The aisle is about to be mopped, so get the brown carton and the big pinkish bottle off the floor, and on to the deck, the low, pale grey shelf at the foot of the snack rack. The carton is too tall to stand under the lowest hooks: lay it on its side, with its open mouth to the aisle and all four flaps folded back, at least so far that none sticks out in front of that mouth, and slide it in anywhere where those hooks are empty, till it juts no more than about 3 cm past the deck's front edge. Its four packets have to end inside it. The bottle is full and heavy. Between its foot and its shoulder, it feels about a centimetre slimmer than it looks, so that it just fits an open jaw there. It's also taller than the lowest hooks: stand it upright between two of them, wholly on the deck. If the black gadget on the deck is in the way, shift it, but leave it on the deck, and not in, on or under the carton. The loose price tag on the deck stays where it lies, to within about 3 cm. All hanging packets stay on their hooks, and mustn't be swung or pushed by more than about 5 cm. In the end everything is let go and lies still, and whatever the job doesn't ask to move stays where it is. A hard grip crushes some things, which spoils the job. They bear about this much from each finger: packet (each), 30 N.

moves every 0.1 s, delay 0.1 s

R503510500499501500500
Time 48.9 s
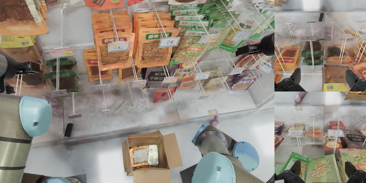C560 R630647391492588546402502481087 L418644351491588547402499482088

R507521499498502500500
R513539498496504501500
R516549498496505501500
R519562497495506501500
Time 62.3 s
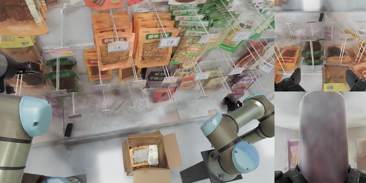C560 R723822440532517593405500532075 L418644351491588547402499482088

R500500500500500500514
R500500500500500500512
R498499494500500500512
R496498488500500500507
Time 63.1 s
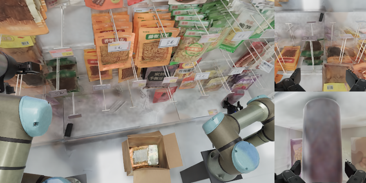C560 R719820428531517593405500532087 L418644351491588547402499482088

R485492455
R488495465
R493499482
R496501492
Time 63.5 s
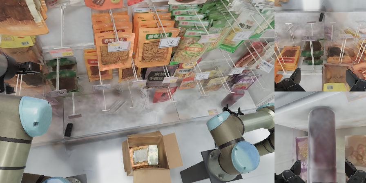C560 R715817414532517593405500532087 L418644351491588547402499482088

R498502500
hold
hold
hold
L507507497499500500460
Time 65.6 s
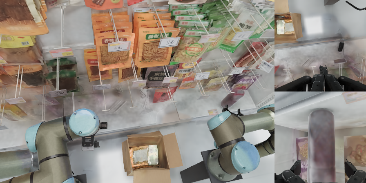C560 R715817414532517593405500532087 L479708323494596527400495494001

L547554477497501500500
L547555477498501500500
L546554477498501500500
L546555476
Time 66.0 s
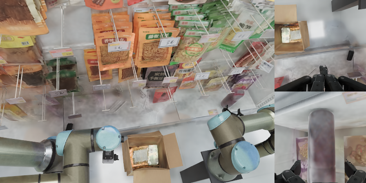C560 R715817414532517593405500532087 L496728315495597525400496495001

L546555476498501500500
L545555476
L544555477498501499500
L544555476
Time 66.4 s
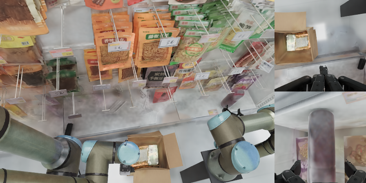C560 R715817414532517593405500532087 L513747306495597523400496496001

L545556477
L545555476
L546555477
L545555476500500499500
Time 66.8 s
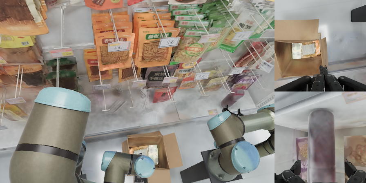C560 R715817414532517593405500532087 L529767298496597522400497497001

L545556476
L544556476501500498500
L544556476
L538549480502499498500
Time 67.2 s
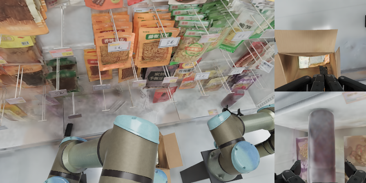C560 R715817414532517593405500532087 L545787290498597523400499497001

L533542483
L523529488
L518522491
L509511495
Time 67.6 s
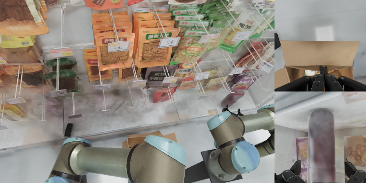C560 R715817414532517593405500532087 L555799285499597524400500496001

L504505498
hold
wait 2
L501509498
L501518496
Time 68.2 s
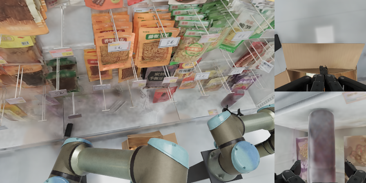C560 R715817414532517593405500532087 L556801284499597524400500496001

L501531494
L501537492
L501542491501500500500
L501542490502500500500
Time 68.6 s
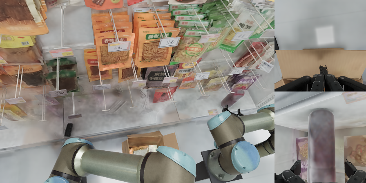C560 R715817414532517593405500532087 L557813282499597524400500496001

L500541495504500500500
L500541498505500500500
L500540507507500500500
L500540513507500500500
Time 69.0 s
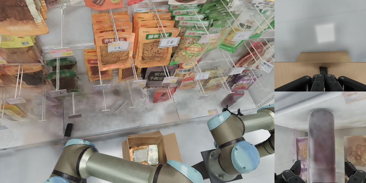C560 R715817414532517593405500532087 L557828281499596530400500496001

L499532519506500500500
L498526521505500501500
L498517519504500501500
L499513517503500501500
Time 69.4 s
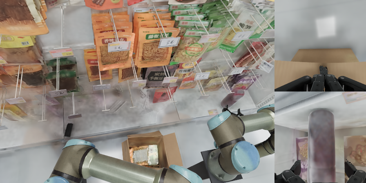C560 R715817414532517593405500532087 L557838287498593536400500496001

L499506509
L500503505
hold
hold
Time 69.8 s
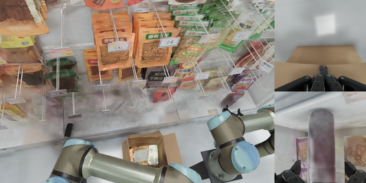C560 R715817414532517593405500532087 L556839290498593537400500496001

hold
hold
L500502506504500500500
L500504512507500500500
L499504514509500500500
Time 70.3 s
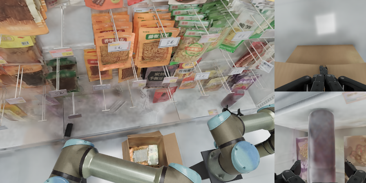C560 R715817414532517593405500532087 L557840292498591541400500496001

L499504512508500500500
L499502506505500500500
L500501502
L500485492
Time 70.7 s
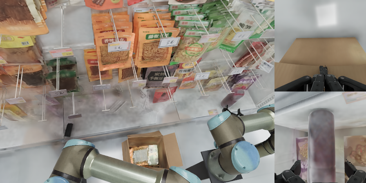C560 R715817414532517593405500532087 L556841295498588547400500496001

L500471484
L503448475499502500500
L505438472498504501500
L510438486496514503500
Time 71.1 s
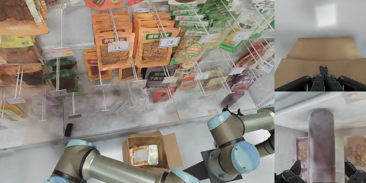C560 R715817414532517593405500532087 L557829289498588547400500497001

L514447501494523505500
L516460518493530506500
L517466521493530506500
L516472525493530506500
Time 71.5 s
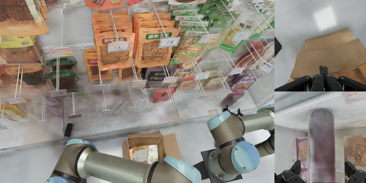C560 R715817414532517593405500532087 L562810291506592539405494530001

L517472524492530506500
L516476528492530506500
L516481530492529506500
L515491535493529506500
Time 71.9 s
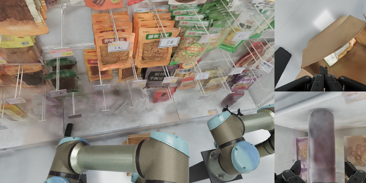C560 R715817414532517593405500532087 L567802299511595528420492559001

L515497538493530506500
L514503541493530505500
L513505542492530506500
L512507542492530506500
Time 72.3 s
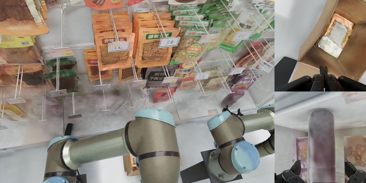C560 R715817414532517593405500532087 L573801315512598513452494587001

L512506542492530506500
L523509535494524505500
L535511529496518504500
L543515518498509503500
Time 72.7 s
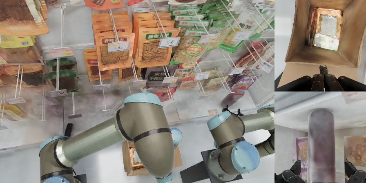C560 R715817414532517593405500532087 L579804327508600503480499598001

L542517512499504503500
L536525505499500504500
L533531503499500505500
L522539502499500506500
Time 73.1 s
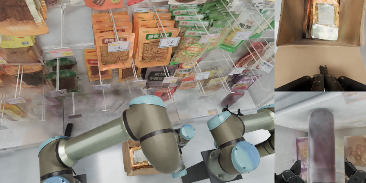C560 R715817414532517593405500532087 L593811332504600501485500599001

L516542501499500507500
L502545500499500507500
L495546498499500507500
L485539497499500506500
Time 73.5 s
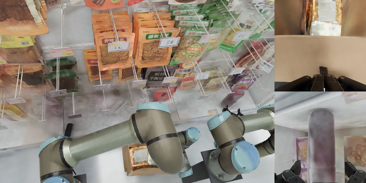C560 R715817414532517593405500532087 L597828332495600499485500599001

L483532496499500506500
L482521497499500505500
L484517498499500504500
L490508499
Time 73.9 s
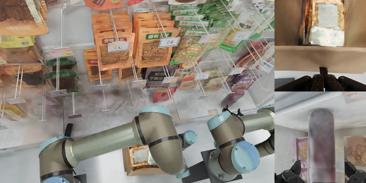C560 R715817414532517593405500532087 L592837331488599498485500599001

L495504499
hold
hold
hold
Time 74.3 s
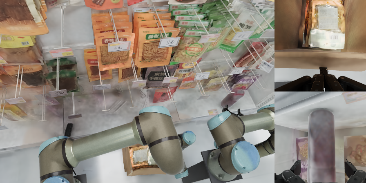C560 R715817414532517593405500532087 L591838331488599498485500599001

L500490500500500500540
L501479501500500500540
L500459505500500501540
L498447509500500502540
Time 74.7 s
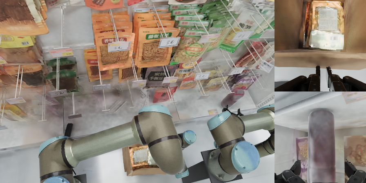C560 R715817414532517593405500532087 L590832331487599498485500599028

L484438515500499506538
L472438518499499509525
L453449523498499513512
L443461525498500514500
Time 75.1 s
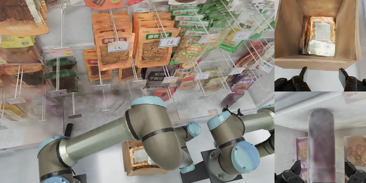C560 R715817414532517593405500532087 L581811337477597496484500599066

L434476526498500516500
L432482525498500516500
L439488522498499514500
L447490518498499512500
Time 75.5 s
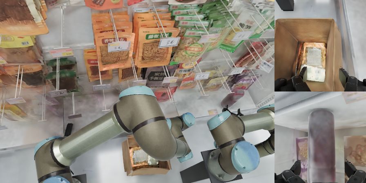C560 R715817414532517593405500532087 L557804346458591493484500599066

L464493513499500508500
L473495510499500506500
L487497506
L494498503
